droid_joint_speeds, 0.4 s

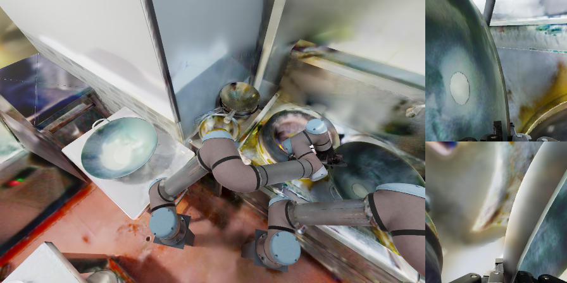R joints -2 -54 70 -79 -40 -73, 314 -906 198, 78 27 -56, 21 74 64, 8. L joints 27 -45 61 -138 -114 -54, 428 -521 197, -13 -61 -78, 20 76 -62, 8. Camera -82 24 1027, 55 10 -83, 18 -98 0

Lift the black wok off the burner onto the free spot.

[-0.07, 0.04, 0.01, -0.05, 0.00, 0.00, 1.00, -0.03, 0.09, -0.07, -0.01, -0.03, 0.02, 1.00]
